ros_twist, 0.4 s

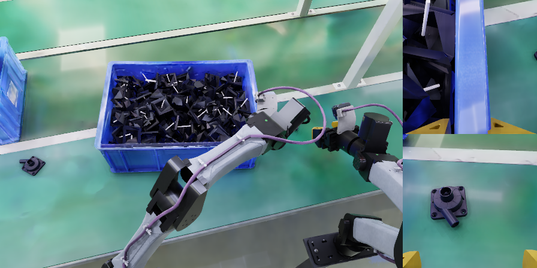R 320 -346 118, 85 12 -52, 14 -99 -1, 57. L 352 -138 151, 72 -10 -69, -15 -99 -1, 16. Camera -132 127 909, 53 -10 -84, -19 -98 0

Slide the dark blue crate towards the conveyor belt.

right_twist: {linear: {x: 0.000, y: 0.000, z: 0.000}, angular: {x: 0.00, y: 0.00, z: 0.00}}
right_gripper: {position: 0.058}
left_twist: {linear: {x: 0.031, y: -0.013, z: -0.030}, angular: {x: 0.08, y: 0.08, z: 0.06}}
left_gripper: {position: 0.000}
